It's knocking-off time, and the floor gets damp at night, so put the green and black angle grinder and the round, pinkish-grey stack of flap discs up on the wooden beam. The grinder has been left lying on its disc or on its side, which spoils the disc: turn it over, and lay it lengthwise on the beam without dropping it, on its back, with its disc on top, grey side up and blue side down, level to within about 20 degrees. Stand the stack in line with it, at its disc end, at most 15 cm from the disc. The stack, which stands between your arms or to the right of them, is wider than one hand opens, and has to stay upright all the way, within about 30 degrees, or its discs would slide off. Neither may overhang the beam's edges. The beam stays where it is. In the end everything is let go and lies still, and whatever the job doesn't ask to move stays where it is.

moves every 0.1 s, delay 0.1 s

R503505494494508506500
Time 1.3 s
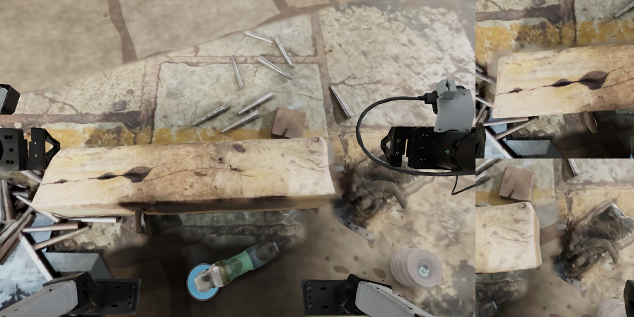C569 R585624300507587549600495494098 L406623302500586551600502496098

R506510488487516511500
R514523480482522516500
R521532471480525519500
R529541461480525520500
R531546457481524521500
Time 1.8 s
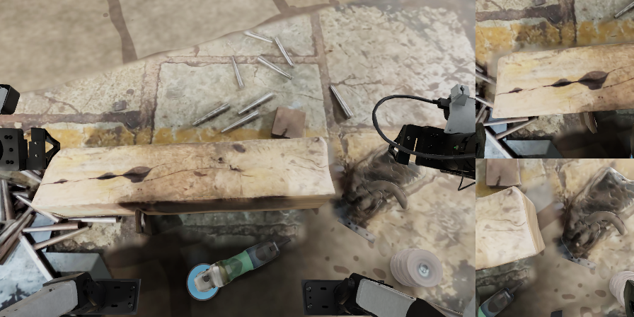C569 R591630296506594534596504473098 L406623302500586551600502496098

R536550459484522520500
R539551463487520518500
R544552467490517515500
R549552471493515511500
R550554468492514510500
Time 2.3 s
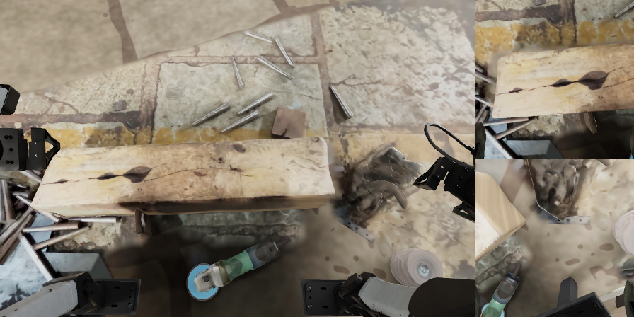C569 R610650280494599513579512440098 L406623302500586551600502496098

R549555464490514510500
R548554462489515510500
R548554461488515510500
R546555460487517511500
R545555460487518511500
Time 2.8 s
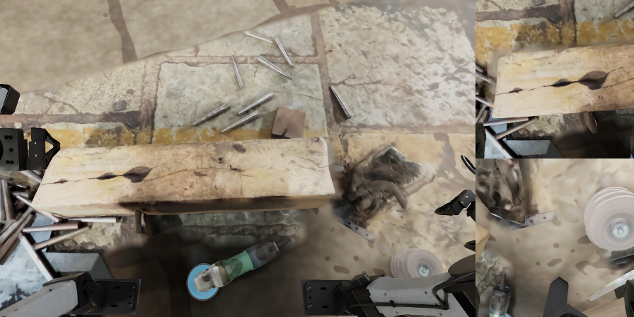C569 R631673267482598501559512420098 L406623302500586551600502496098

R541554462486520512500
R535553463485522514500
R520546467483522517500
R507540470482523519500
R491527477483521520500
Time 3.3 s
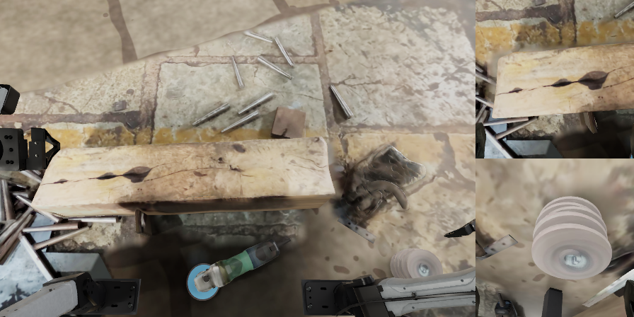C569 R647697255466594492534504406098 L406623302500586551600502496098

R481516482484520521500
R479503488488514518500
R481495492491509514500
R485492496495505509500
R488493498498503507500
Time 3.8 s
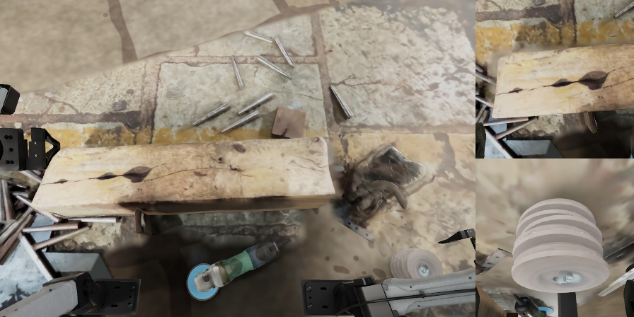C569 R647705252454588488517495402098 L406623302500586551600502496098

R488494498499502506500
R488493498499502506500
R488493498499501506500
R488493497499501507500
R488493497499501507500
R488493497499501507500
R488493497499501506500
R488493497499501507500
R488493497499501506500
R488493497499501506500
R488493497499501507500
R488494497499501507500
R488493497499501506500
R493509495498501504500
R498525492498501502500
R497538491498500502500
R493547491498500504500
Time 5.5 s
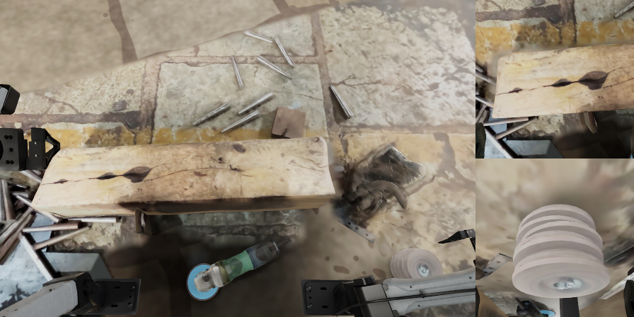C569 R648708252455588488515495401098 L406623302500586551600502496098

R489544491498500505500
R489538493498500504500
R487525494499500503500
R485515495
R482506495
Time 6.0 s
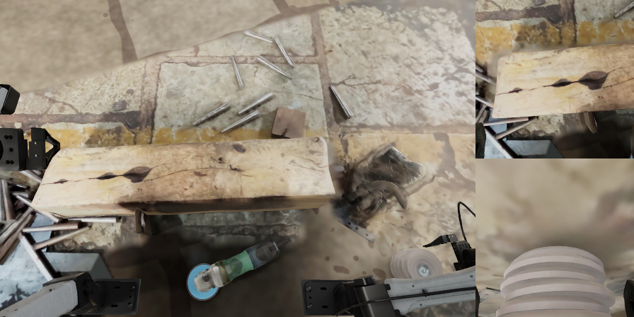C569 R646723250453588488515494401098 L406623302500586551600502496098

R481500496
R482496497
R484492498
R480486500500501503500 L510505499502500501500
R474482502500501506500 L520509499503499501500
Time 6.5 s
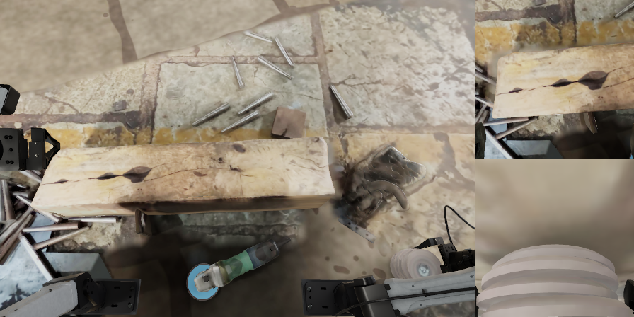C569 R639726248451586487515494401098 L406623302500586551600503495098

R463480504501501510500 L538516493504500501500
R454480506501502513500 L547516490505498500500
R443480510502501513500 L554519487507504498500
R435479511502499513500 L555521488507508496500
R431478513503497513500 L555523489508511495500
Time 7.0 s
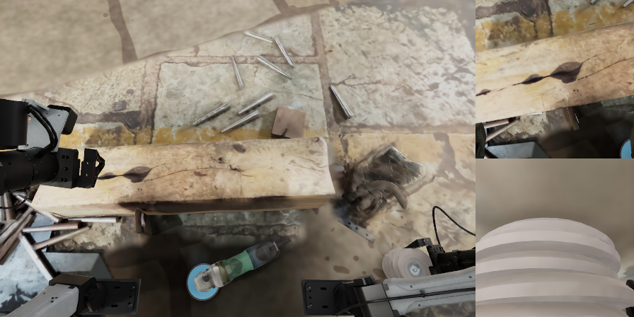C569 R626724248446583486516494401099 L426634298506587550599503483098

R432476514503497513500 L558522491508513494500
R441477518503497509500 L560522492508513494500
R447478520504498506500 L562521493508513493500
R453481525504499504500 L563523493508512494500
R455483527504501503500 L564525494507512494500
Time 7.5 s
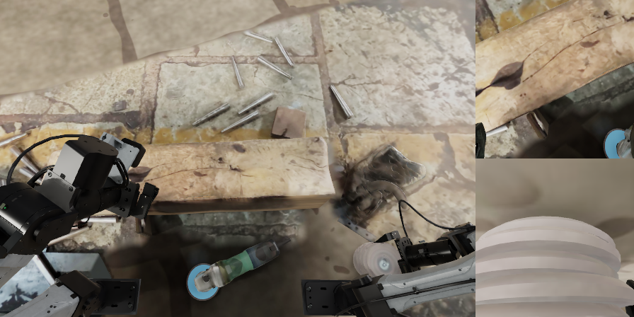C569 R605722252443581484525499403099 L451648291522585548591500459098

R455485530503504504500 L564525494507511494500
R455485531502506505500 L565526495506511493500
R453484530500509506500 L565525494507511492500
R452483529499512507500 L567523494507512492500
R449482524497516509500 L568523493507513492500
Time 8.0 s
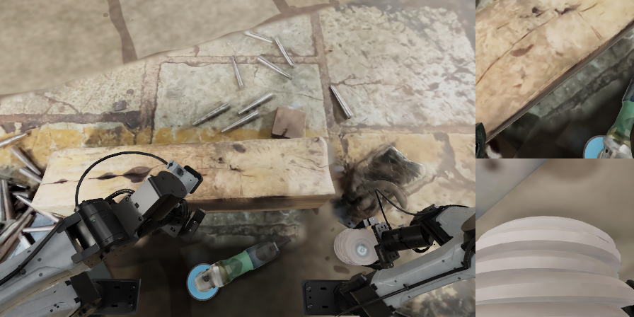C569 R591723263447584486528502404099 L476663285535583544579499439098

R447481520496519510500 L570523492506514491500
R447481512494521511500 L572521491506515490500
R447481507493522511500 L575519490505517489500
R453482503493521511500 L577518488505518488500
R458484501493519510500 L580515488505520488500
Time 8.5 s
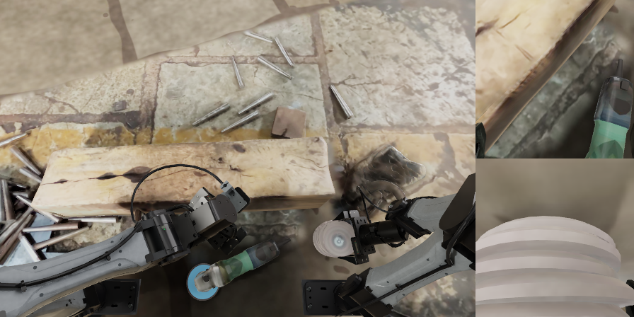C569 R574721267444583491513498401099 L500678279546580537565497424098

R466485501495516509500 L583512488506521487500
R471485500496513509500 L583511488507522486500
R485489501498508505500 L580515486507523487500
R496493500499503501500 L577519485506525488500
R510495505501501497500 L575520485506527488500
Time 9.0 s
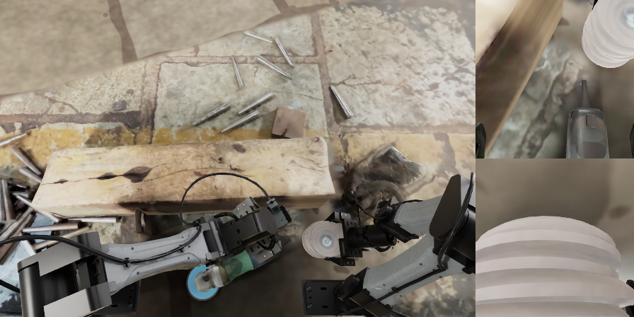C569 R567720267444582494501494400099 L527692275560576527544497410098

R520496507501499494500 L572520485506528488500
R521491503499499496500 L561516488506528489500
R520485497497499499500 L551514490506527489500
R510482491496500502500 L539509492506526490500
R499481487494500506500 L531507494505524491500
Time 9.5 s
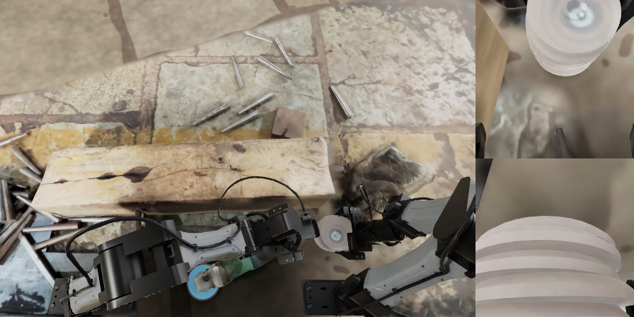C569 R577721272453588497501497400099 L548705272571570510515498401098

R490484486494499508500 L521501496504518493500
R487486488495499508500 L514496499503511494500
R487488491497500507500 L506496499502506497500
R486490494498501507500 L502499499501503500500
R487490494498501507500
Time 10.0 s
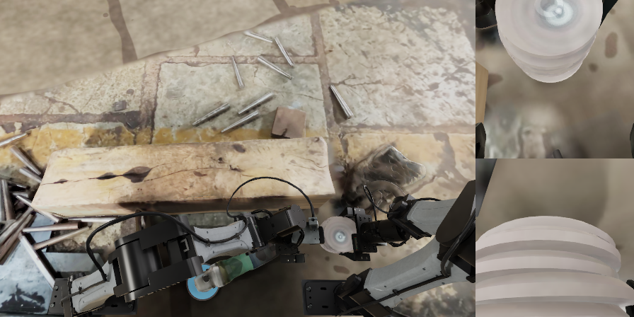C569 R578720270454588495501495400099 L552708270574567500500501400098

R487490494498501507500
R487490494498501507500 L502499499
R487490494498501507500 L503499500
R487490494498501507500 L503498500
R487490494498501507500 L503498500
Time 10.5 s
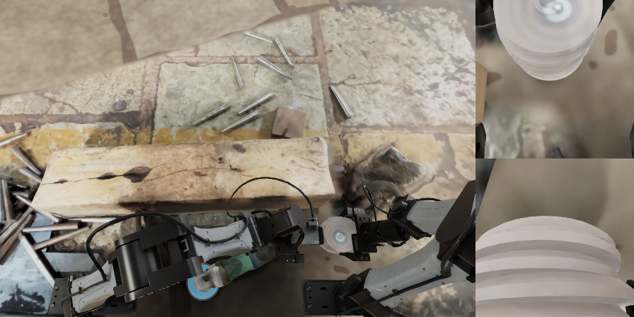C569 R578720270453588495501495400099 L552709270573568500499501400098

R488491495498501507500 L503498500
R490493496498500506500 L503498500
R493495497499500504500 L503498500
R496497498 L503498500
R497498498 L503498500
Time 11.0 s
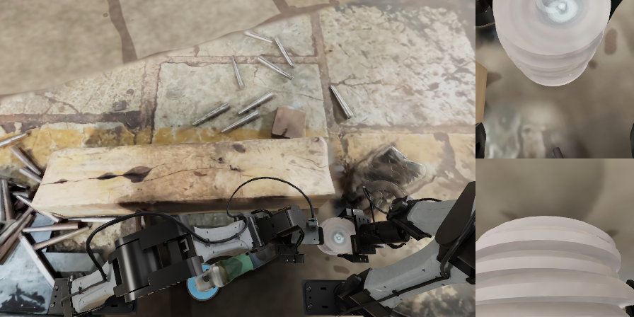C569 R576718269450586494501494400099 L552709270573568500499501400098

R497498499 L502499500
R497498498
R497498498
R497498498
R497498499
R498498499
R498498499
R498498499
R498498499
R498498499
R498498499
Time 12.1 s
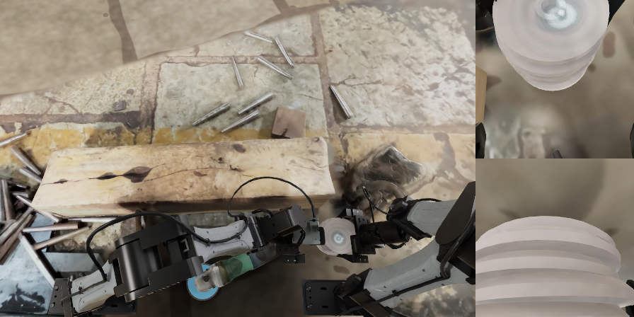C569 R576718269449586494501494400099 L552708270574568499498501400098

R498499499
hold
hold
hold
R500500500500500500488 L512503499500501498500
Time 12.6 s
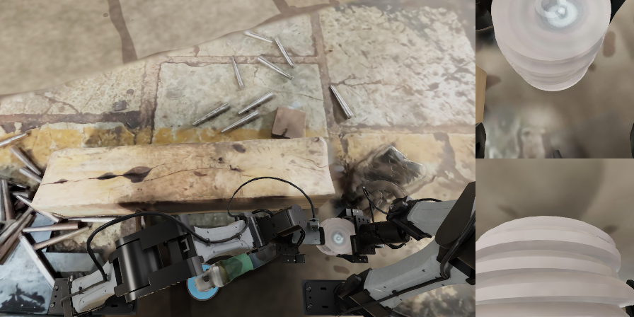C569 R575717269448585494501494400099 L552708270574568499498501400098

R500500499499500500488 L523506499500501496500
R500500499499500500489 L527514498500501498500
L525519496500500500500
L521520495499499503500
L517519492499499505500
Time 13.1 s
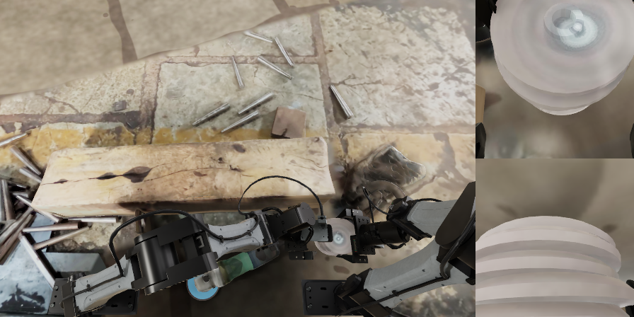C569 R575717269448585494501494400098 L560713272575566499497502400098

L515514493499498505500
L513510495500498505500
L511506496500497504500
L510505497500497503500
L509505496500497503500
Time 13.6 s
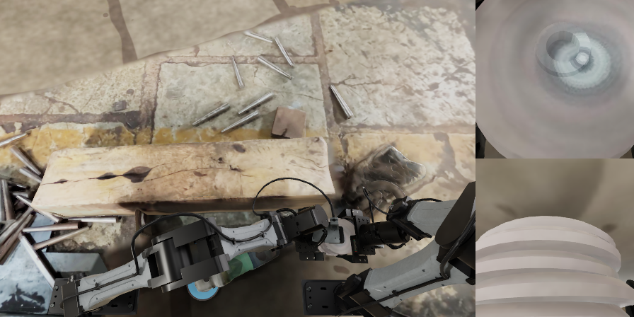C569 R575717269448585494501493400098 L568716272573568498497501400098

L509506495500498503500
L510505495500498503500
L512504496500498502500
L512502497500497501500
L511502498500497501500
